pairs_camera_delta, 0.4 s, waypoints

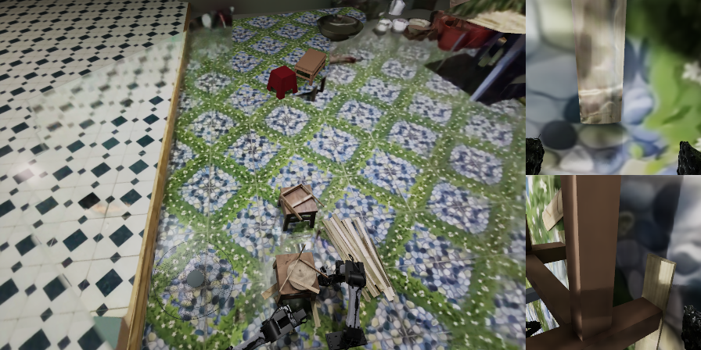R 375 735 1672, -75 44 49, 65 38 66, 94. L 176 931 1543, 11 56 82, 91 -40 15, 81. Camera 1897, 0 -59 -81

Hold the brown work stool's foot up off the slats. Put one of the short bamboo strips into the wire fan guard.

R: position x=-13 y=+8 z=-2 rotation rx=-3.0 ry=-2.2 rz=+1.9 | L: position x=-4 y=+27 z=+32 rotation rx=-1.4 ry=-4.4 rz=+1.7 grip=-1
